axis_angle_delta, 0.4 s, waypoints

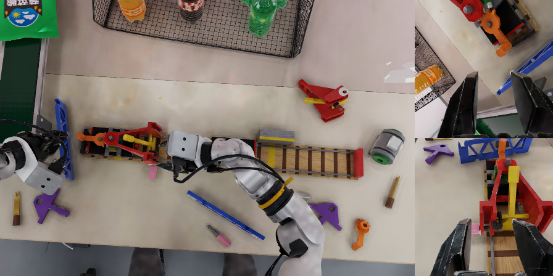R 303 73 90, 5 86 -50, 100 -7 -1, 37. L 316 275 135, 47 -34 -81, -53 63 -57, 29. Camera 139 -29 850, 26 1 -97, 3 -100 0

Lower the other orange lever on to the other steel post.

right position: 5.3 -8.3 2.0; rotation: -0.02 -0.83 -0.55 25.0; gripper: 4.6
left position: 0.0 0.0 0.0
